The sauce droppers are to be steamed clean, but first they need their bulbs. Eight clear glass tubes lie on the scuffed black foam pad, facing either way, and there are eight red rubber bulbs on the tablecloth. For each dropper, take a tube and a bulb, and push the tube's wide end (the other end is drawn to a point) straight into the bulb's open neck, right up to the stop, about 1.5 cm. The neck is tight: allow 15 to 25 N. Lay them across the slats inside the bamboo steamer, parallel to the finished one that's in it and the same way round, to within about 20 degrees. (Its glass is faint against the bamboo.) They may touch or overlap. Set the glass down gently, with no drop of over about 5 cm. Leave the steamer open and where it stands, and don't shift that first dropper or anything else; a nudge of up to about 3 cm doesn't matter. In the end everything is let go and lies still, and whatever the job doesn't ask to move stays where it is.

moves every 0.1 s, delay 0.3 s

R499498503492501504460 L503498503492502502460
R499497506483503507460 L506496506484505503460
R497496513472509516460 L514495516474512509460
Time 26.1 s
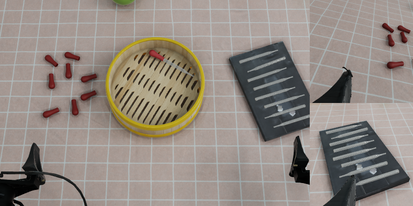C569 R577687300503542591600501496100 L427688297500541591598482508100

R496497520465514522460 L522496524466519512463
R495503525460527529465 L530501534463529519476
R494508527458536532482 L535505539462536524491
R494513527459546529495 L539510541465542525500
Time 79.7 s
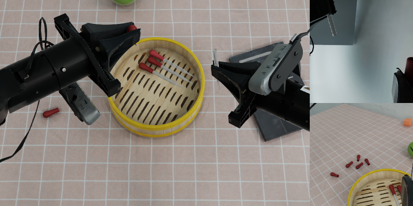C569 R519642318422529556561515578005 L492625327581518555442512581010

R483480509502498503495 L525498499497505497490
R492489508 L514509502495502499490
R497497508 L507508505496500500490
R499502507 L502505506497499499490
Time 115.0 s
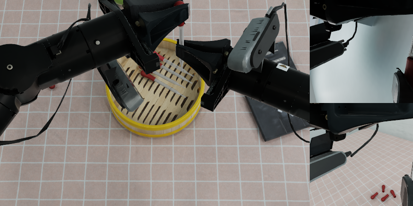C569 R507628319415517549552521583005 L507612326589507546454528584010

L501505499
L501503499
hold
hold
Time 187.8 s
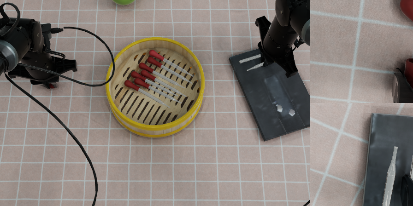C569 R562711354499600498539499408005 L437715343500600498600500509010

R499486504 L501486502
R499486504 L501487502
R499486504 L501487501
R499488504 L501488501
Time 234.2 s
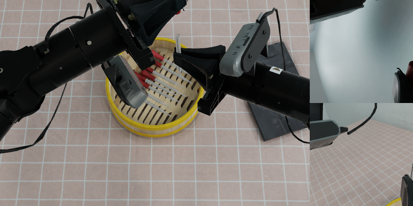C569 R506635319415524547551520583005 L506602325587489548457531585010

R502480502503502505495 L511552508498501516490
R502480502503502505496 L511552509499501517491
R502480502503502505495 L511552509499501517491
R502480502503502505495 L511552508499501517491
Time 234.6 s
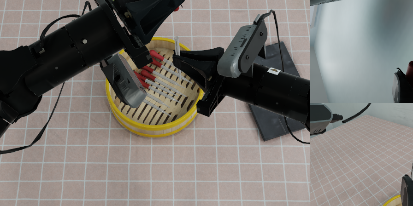C569 R506636319415525546551520584005 L505601324587488548457532585010

R502481502503502504495 L510547507500501516491
R502485502503502503496 L508537504502501514491
R502491501 L505524500505502513491
R502496502 L503516498506501511491
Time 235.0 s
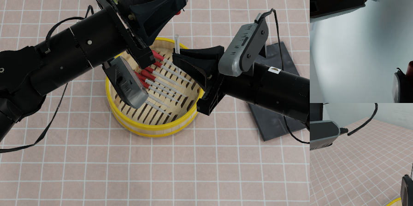C569 R505634319414523547551521584005 L507606326587492549456534583010

R501499501 L501512498506501510491
L501509498506501508490
L500507499505501507491
L500505499504501505491
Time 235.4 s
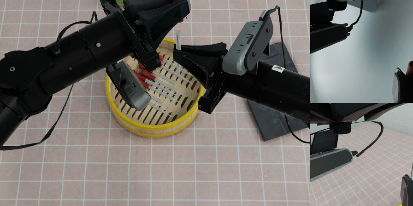C569 R506631319414520547551520584005 L508612327587497548455533583010

L500503500502500503491
hold
hold
hold
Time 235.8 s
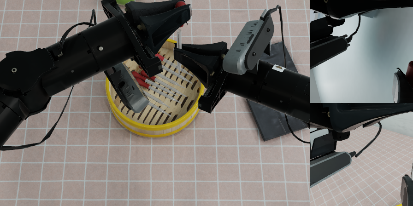C569 R506631320414520548551520583005 L508614326588501547455528585010

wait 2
R500496499500500501495 L499494499501500500491
R499493498500500502495 L499488498502501501491
R498486497500499505495 L500481496504501501491
R497480496499499507495 L500477493504502501491
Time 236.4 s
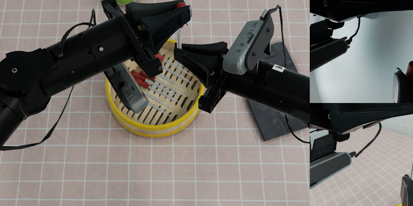C569 R506631320414520548551520583005 L508614326588501547454527585010

R497478495499499507495 L500480493504502501491
R497479495500499507495 L501482492503503501491
R497485496500499505495 L501487493502502500491
R497489497500499504495 L501491494
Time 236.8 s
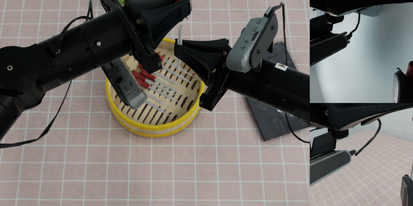C569 R506627319414516549551521583005 L508609326588501547454524586010

R498494498 L501494496
R499497498 L501495496
R499498499 L501495496
R499498499 L501496496
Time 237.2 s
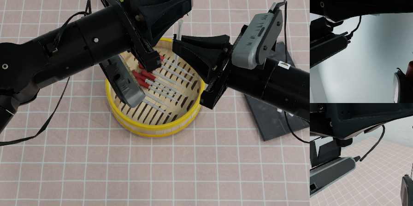C569 R505622318413511548549525583005 L508606325589501546455522587010

L501496496
L501496496
L501497497
L500498498
L500498499
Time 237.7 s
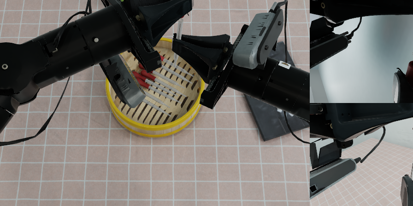C569 R505622318413510548549525584005 L508605324589501546455522587010

L499499499
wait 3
L500502500
L500505501
L500507500
L499509500
L499509500
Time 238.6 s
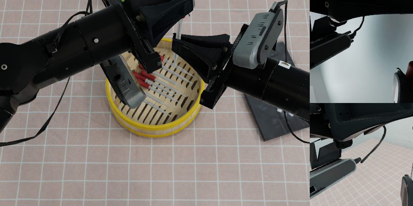C569 R505621318413510548549525584005 L509605324589500545456522587010

L500508500
L500506501
L500504501
L500503500
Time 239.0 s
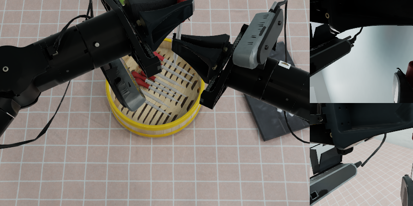C569 R505621318413510548549525584005 L509607323590501544456521587010

L500502500
L500502501
L500502501
L500502501
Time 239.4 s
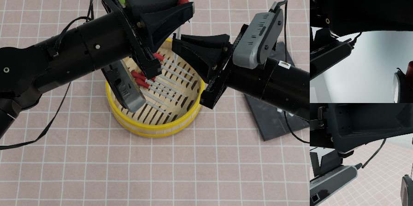C569 R505621318413510548549525584005 L509607323590500544457521588010

L500502501
hold
hold
hold
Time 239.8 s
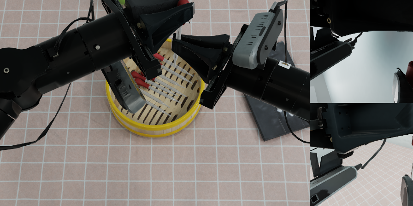C569 R505621318413510548549525584005 L509607323590500544457521588010

hold
L500499501
L500496502
L500494503
L500491503
L500492503
L500495503
L501498503
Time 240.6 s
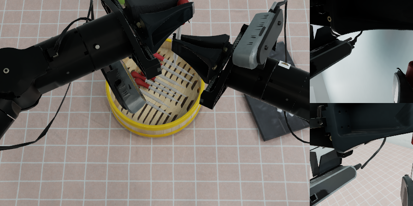C569 R505621318413510548549525584005 L509607323590500544457522587010

L501498503
L500498503
L500498503
L500498503
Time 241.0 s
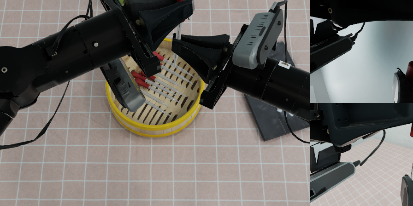C569 R505621318413510548549525584005 L508606323589500545456522587010

hold
hold
hold
hold
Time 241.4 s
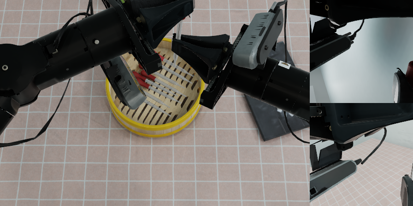C569 R505621318413510548549525584005 L509605324589500545456522587010

L500503500
L500505500
L500507499
L500509499
L499509499
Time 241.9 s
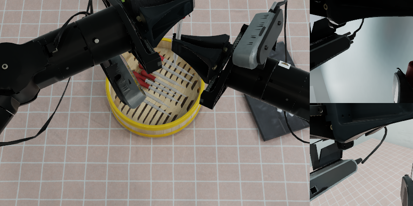C569 R505621318413510548549525584005 L509605324589500545456522587010

L498508498
L498505498
L498503498
L498503499
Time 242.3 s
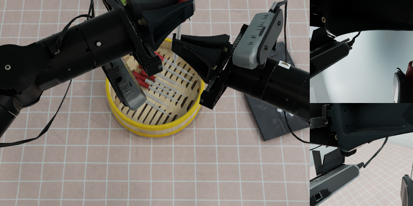C569 R505621318413510548549525584005 L509608324590501544457522587010

L498503499
L498503499
L499503500
L500503500
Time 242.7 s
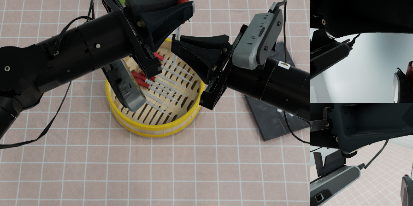C569 R505621318412510547548525584005 L509608324590500544457521588010

R501500502 L500503501
L500502501
L500502500
hold
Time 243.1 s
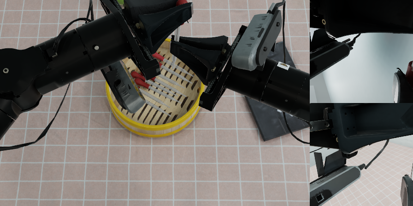C569 R505621317412510547548525584005 L508608323590500545457522587010

hold
hold
hold
L499501500
L498501499
L499501499
L499501498
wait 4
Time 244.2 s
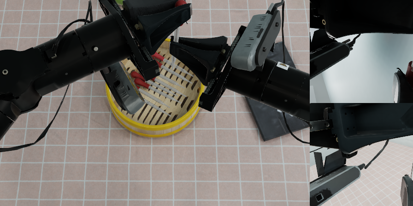C569 R504622317412510546547525585005 L508608323589500545456522587010

L499500499
L499500498
L499500498
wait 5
L501500498
L501500497
L500500497
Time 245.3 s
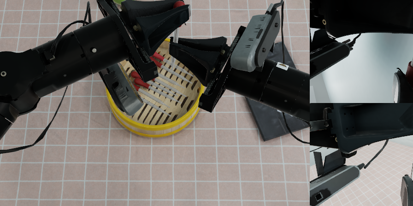C569 R504622317412510546547524585005 L507608323589500545456522587010

hold
R502497501 L501503499500501501491
R502494501500501501496 L502507499
R503490501501502503496 L504511499500501503491
R504484501502502504496 L505516500499502504491
R506475500503503506496 L507525500498503506491
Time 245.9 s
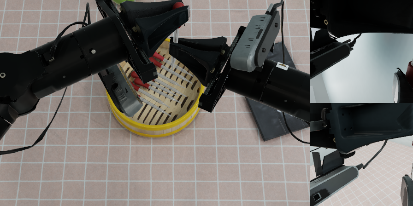C569 R504622317412511546547524585005 L507608322589500545456522587010

R508466500504504508496 L509534500497504508491
R511456500505504511496 L511544499495505510491
R513445499506505513496 L513553498494506512491
R515438498507505514496 L514560497493507514491
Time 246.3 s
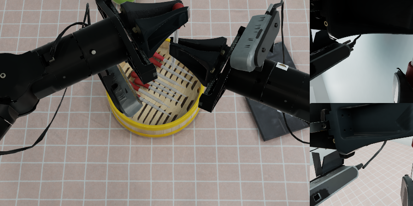C569 R504622317412511546547525585005 L507609322589500545456521587010

R518430497509506516496 L515566496492507515491
R519428497510506516496 L514567494492508515491
R520426497511507516496 L514569494492508516491
R520426497511507516496 L514568494492508516491
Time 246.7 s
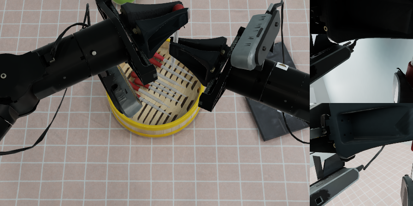C569 R504622317412511546547527584005 L507609322589501545456521587010

R520427496512507515496 L514566494492508515491
R520427496512507515496 L514566494492508515491
R520428496511506515496 L514566494492508515491
R520428496511506515496 L514565494492508515491
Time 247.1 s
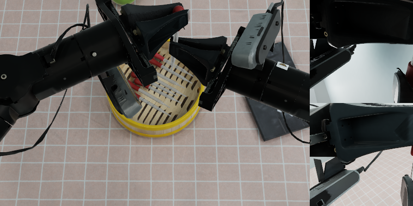C569 R504621317412510546547527584005 L507610322589501545456520587010

R519429496512506515496 L514565494492508515491
R514448498509505510496 L510544495494506509491
R508467501507503506496 L506524496497503504491
R504485501504502502496 L502504497499502500491
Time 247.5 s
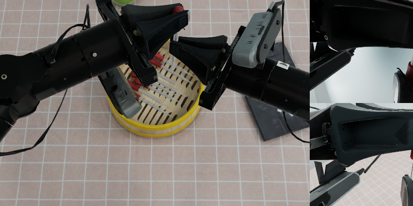C569 R504621317412510546547528584005 L507610322589502545456520587010

R500502502502500497496 L498486498500500496491
L500491500
R501498501 L501495500
R500498501 L501495500
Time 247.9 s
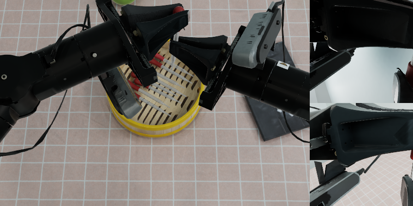C569 R504621317412510546547527584005 L507610322589501545456520588010

R500498501 L501495500
R500498501 L501495500
R500498501 L501495500
L501496500
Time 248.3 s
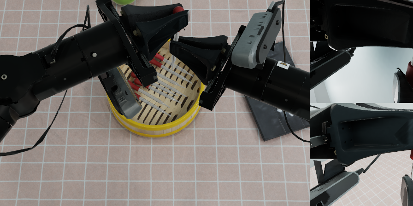C569 R504621317412511546547526584005 L507610322589501545456521587010

L501497500
hold
hold
hold
hold
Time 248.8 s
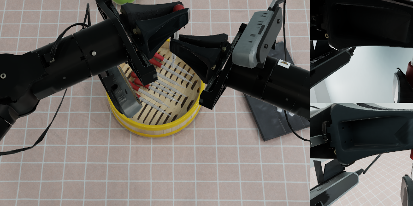C569 R504620317412510546547525584005 L507609322589501545456521587010

R499504500 L499496500501499499491
R499508500499499498496 L498493499
R498510499499499497496 L497490499501499498491
R497513499498498497496 L496487499502498497491
R497514499498498497496 L496485499502498496491
R497516499497498497496 L495484499503498496491
R497516499497498497496 L495484499503498496491
